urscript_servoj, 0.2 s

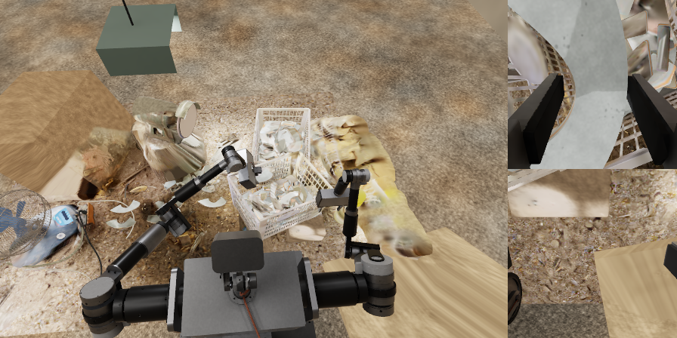R joints 126 -74 -84 -106 16 146 -2, 387 -411 372, -3 1 -100, 0 -100 -1, 82. L joints -141 -107 145 -81 -39 96 19, 526 -80 462, 10 -37 -92, -99 -3 -10, 34. Camera -108 -27 1576, 52 -3 -85, -7 -100 0
servoj([2.2024, -1.2923, -1.4603, -1.8561, 0.2809, 2.5416, -0.0284]) # right
rq_move(0) # right
servoj([-2.4614, -1.8689, 2.5368, -1.4055, -0.6858, 1.6812, 0.3275]) # left
rq_move(149) # left

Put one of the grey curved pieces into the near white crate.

servoj([-2.3743, -1.8934, 2.6580, -1.2424, -0.6313, 1.4738, 0.3559]) # left
rq_move(255) # left
